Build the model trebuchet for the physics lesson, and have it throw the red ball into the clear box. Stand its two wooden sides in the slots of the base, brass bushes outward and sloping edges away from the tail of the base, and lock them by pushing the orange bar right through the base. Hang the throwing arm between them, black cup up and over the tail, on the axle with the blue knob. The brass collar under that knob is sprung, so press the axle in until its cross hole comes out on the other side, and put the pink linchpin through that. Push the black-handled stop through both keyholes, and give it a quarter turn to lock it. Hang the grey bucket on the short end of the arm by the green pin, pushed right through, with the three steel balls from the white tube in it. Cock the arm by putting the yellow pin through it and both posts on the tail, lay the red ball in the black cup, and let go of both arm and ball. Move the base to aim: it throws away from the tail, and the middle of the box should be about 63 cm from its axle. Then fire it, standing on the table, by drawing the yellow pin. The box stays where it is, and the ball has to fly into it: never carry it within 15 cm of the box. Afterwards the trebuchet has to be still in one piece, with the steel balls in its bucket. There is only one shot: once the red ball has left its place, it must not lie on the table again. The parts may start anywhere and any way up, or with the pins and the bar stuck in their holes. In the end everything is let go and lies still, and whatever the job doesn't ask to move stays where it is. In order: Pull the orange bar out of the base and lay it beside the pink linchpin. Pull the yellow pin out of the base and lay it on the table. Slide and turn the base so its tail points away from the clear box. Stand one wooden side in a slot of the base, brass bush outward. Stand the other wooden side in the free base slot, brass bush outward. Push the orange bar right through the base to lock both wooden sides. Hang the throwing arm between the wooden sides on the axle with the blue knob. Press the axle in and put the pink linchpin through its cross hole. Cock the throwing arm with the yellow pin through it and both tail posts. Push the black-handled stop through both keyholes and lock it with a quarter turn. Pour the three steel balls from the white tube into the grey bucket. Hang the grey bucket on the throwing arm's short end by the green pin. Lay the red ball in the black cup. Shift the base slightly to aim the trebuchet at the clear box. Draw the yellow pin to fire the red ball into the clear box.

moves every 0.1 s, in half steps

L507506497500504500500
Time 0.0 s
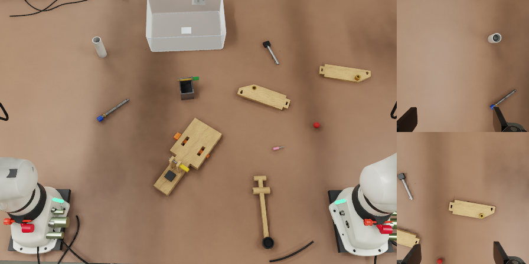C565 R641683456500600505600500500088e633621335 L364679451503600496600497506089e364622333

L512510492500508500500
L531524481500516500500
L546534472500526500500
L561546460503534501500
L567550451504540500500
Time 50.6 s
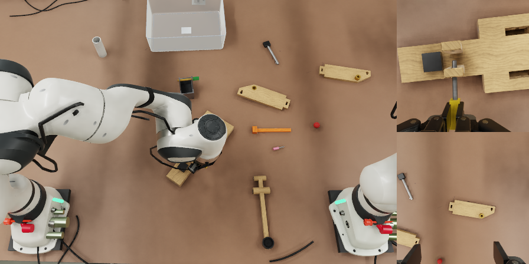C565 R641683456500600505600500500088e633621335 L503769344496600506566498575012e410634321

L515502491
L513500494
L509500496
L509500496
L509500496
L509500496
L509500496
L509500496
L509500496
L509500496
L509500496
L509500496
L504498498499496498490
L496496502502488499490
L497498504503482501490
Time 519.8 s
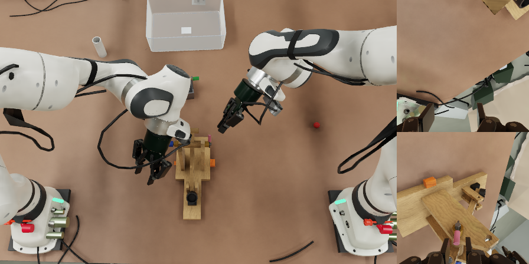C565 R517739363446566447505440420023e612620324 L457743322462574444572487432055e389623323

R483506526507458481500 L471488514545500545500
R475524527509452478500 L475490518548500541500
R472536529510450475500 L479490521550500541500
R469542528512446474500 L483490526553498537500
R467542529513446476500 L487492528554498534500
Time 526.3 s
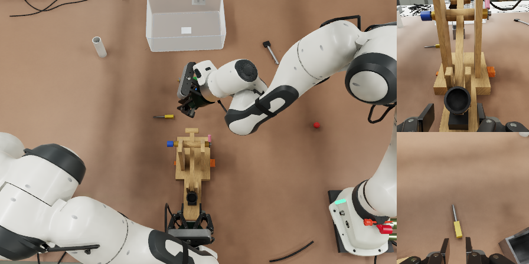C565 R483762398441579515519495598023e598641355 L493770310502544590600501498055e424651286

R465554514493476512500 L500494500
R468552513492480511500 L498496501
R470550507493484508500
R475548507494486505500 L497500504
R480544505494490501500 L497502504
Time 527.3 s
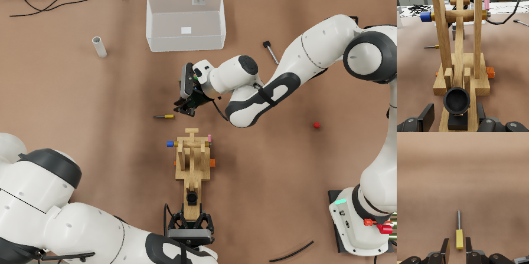C565 R478769400433574504504499600023e605656373 L494770309502543590600500498055e423651284

R494534501496498495500
R496532500496498495500
R497530499496498495500
R496528502496500495500
R496520502
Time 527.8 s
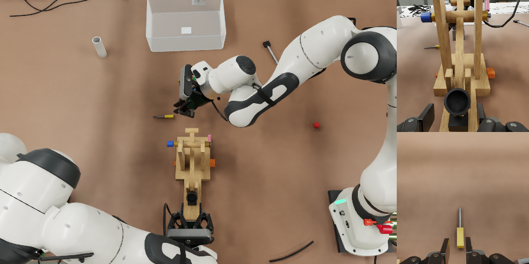C565 R478772400434575502502499600023e605658374 L493769310502544590600500498055e422650284

R498510501
hold
hold
R502496499
hold
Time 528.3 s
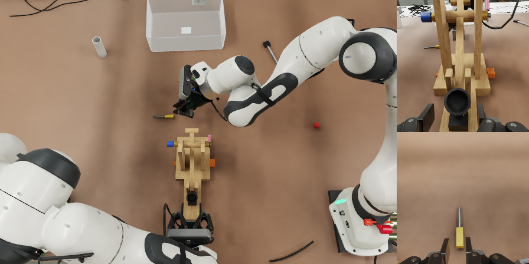C565 R477773400434575501503501600023e605660375 L493769310502544590600500498055e422650284

hold
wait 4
R503498501
R504498500
R504500500
R504502500
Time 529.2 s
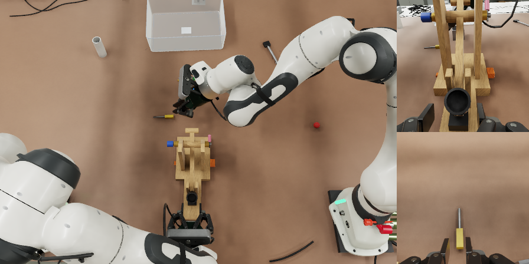C565 R477773400434575502503501600023e605659375 L493769310502544590600500498055e422650283

R504504498
R504504498
R504502498
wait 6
R494512501
R487522501
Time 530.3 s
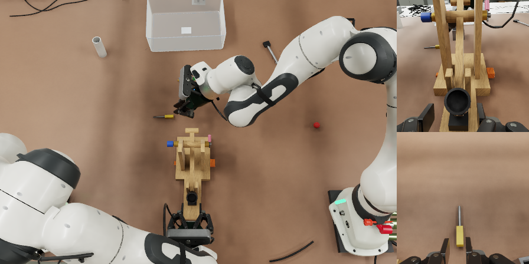C565 R478774400435576502503500600023e604659374 L493769310502544590600500498055e422650283

R478540501
R469550504
R461552505
R458548509499498507500
R458544509499500507500
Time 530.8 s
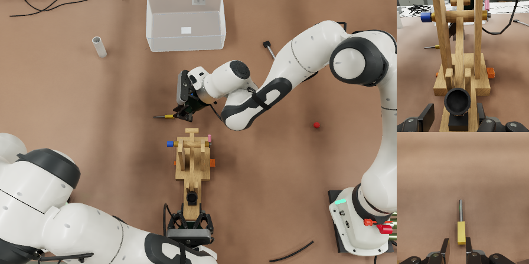C565 R477780399437578501503500600023e600662374 L493769310502544590600500498055e422650283

R461540512500500509500
R466536512502498508500
R467532509502498508500
R468530508502498508500
R470524507502498508500
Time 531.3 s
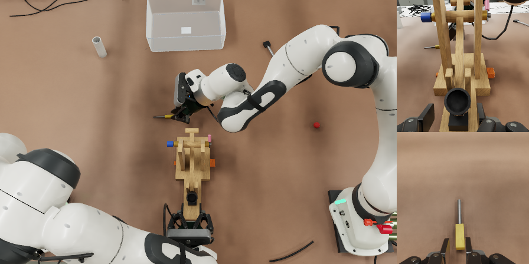C565 R474784400437577501503501600023e598666375 L493769310502544590600500498055e422650283

R470524507502498508500
R472524506502498508500
R475522507502498508500
R477520507502498508500
R479516508502498508500
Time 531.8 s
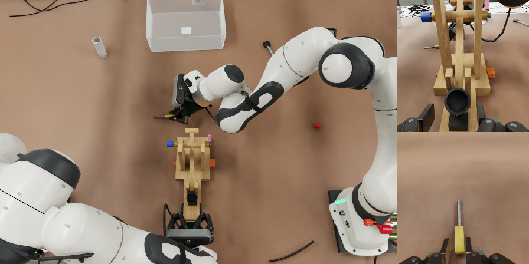C565 R473786400436577501503501600023e597669376 L493769310502544590600500498055e422650283

R481514507503498505500
R481514507503498505500
R482512504503498505500
R484512503501498506500
R488510503
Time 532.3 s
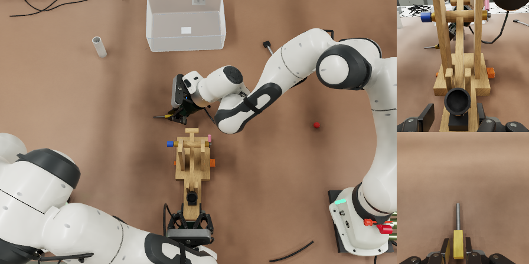C565 R471787400435576501503501600023e596670376 L493769310502544590600500498055e422650283

R495506503
hold
hold
R501496497
R501496497
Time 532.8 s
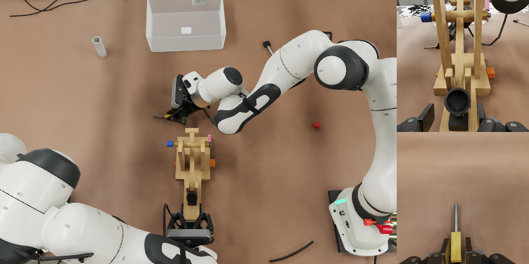C565 R470788401434575502503500600023e595673377 L493769310502544590600500498055e422650283

R503498496
R504498498
R504500500
R504500500
R505502497
R505502497
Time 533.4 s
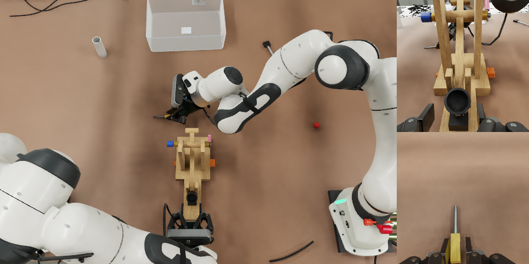C565 R470788401434575502503501600023e596673377 L493769310502544590600500498055e422650283

R505502496
R505502496
R503502496
R503500496
hold
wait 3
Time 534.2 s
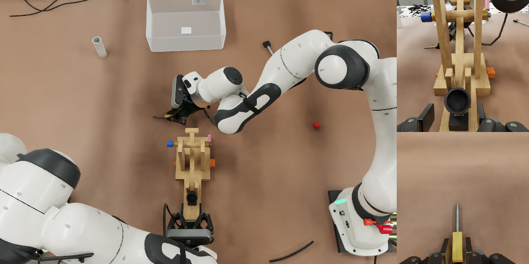C565 R470788401434575501503501600023e596673377 L493770310502544590600500498055e422650283

R503498501502500499476
R503498501502500499476
R503498501502500499479
R501498502502500499488
R501498502502500499488
R501498502502500499488
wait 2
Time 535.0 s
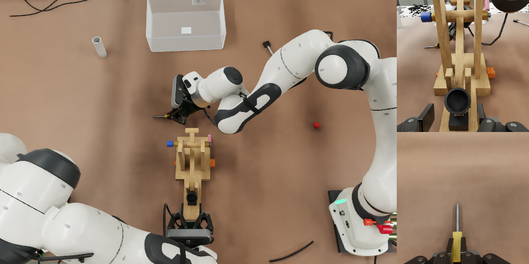C565 R470788401434575501502501600012e596672377 L493770310502544590600500498055e422650283

hold
hold
hold
hold
hold
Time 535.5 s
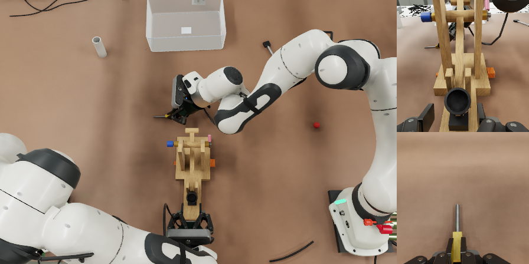C565 R471788401434575501502500600012e596672376 L493770310502544590600500498055e422650284

hold
hold
hold
L499506512500500500516
L499512522500500500516
L499512522500500500513
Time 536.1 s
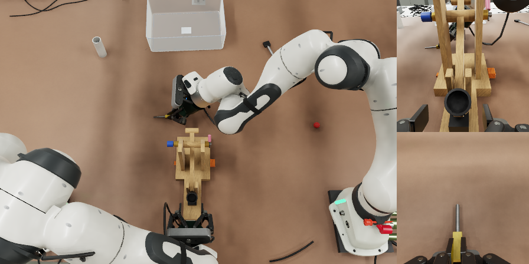C565 R471788401435576501502500600012e596672376 L493770311501544590600501499069e423651284

L501516526
L503516525
L505516524
L507514523498506496500e495498494
L509514524500506496500e493496490
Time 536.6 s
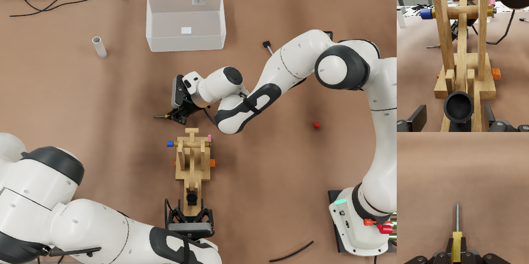C565 R471788401435576501502500600012e596672376 L493772315499544590600502501071e424652285

L507510519500508496500
L503508516501508497500
L502508514501508497500
L502506514501508497500
L503504512500508496500
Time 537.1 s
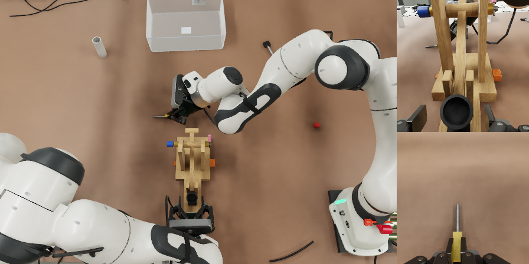C565 R470788401434576502503500600012e596672376 L493774317498543590600502501071e424652284

L506502508498508496500
L505502506500508496500
L504500505500508496500
L504500505500508496500
L502498504500506496500
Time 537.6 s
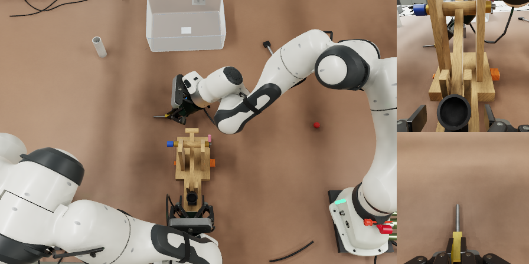C565 R470788401434575502503500600012e596672376 L494775318500543590600501499071e424652284

L501496502
L498494501
L498492501
L498492501
L500494500
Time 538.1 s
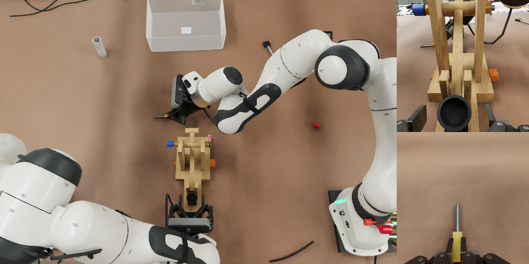C565 R470788401434575502503500600012e595672376 L494774318502543590600500498071e424652284

hold
hold
hold
hold
hold
L500502500501500502460
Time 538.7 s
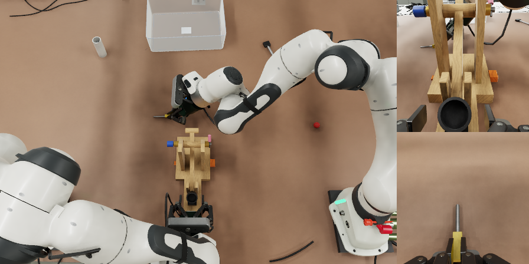C565 R470788401434575502503500600012e595672376 L493774318503543590600499498069e423651284

L500502500501500502460
L500502500501500502460
L500502500501500502460
L500502500501500502460
L500502500501500502462
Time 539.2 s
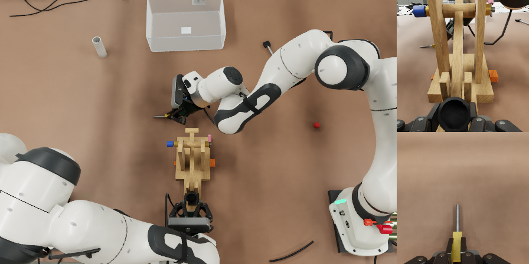C565 R470788401434575502503500600012e595672376 L493774318503543590600499498039e423651284

L500502500501500502462
L500502500501500502462
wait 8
L499498498496500500490
L500492496493500499490
L499490494491500500490
L498486492488500499490
L499482489485500501490
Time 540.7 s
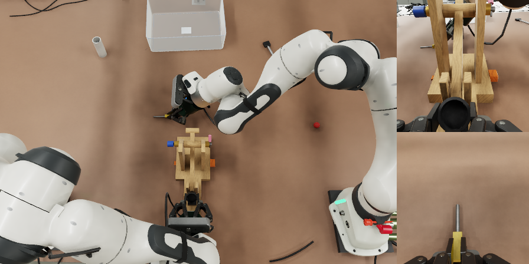C565 R470788401434575502503500600012e595672376 L494774318502544590600500497039e423651284

L499478489482500500490
L498480490484500499490
L494482492486500498490e473468508
L494486492488500499490
L495488494490500498490
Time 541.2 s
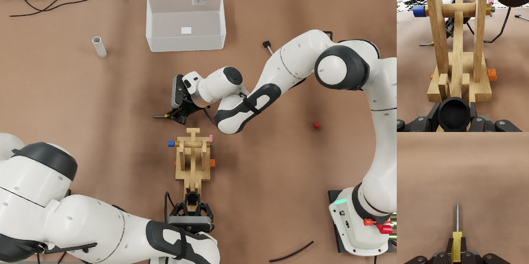C565 R470788401434575502503500600012e595672376 L494772318503547588600500497039e422649286

L495488494491500500490
L495488494491500500490
L493488494493500499490
L494490496
L495494498
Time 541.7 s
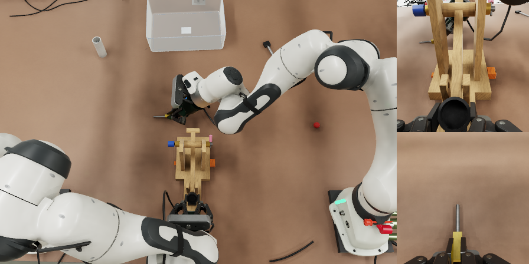C565 R470788401434575502503500600012e595672376 L494771317503550586600500497039e420646286

L496498500
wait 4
R500494500
R500486500
R507472497498498496490
R514456491499498494490
